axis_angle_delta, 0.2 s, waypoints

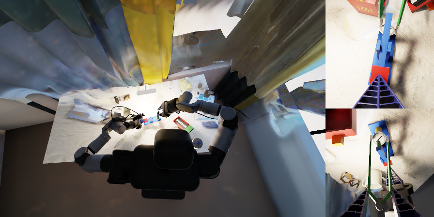R 360 50 193, -2 52 -85, -100 -6 -1, 38. L 320 171 71, 36 -61 -70, -87 -50 0, 0. Camera 42 21 1297, 30 0 -95, 3 -100 1

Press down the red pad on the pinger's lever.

right position: 0.0 0.0 -0.1; rotation: -0.67 0.00 -0.74 0.2; gripper: 0.0
left position: -0.1 0.0 0.0; rotation: 0.51 0.86 -0.08 0.3
